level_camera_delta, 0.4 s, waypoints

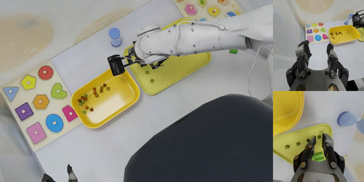R -1 1003 327, -21 96 16, -34 -23 91, 20. L -227 839 -84, -36 34 87, 92 0 39, 54. Camera 1025, 0 98 19, 100 0 0

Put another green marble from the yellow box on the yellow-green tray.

R490461487489521505501 L500500500500500500501
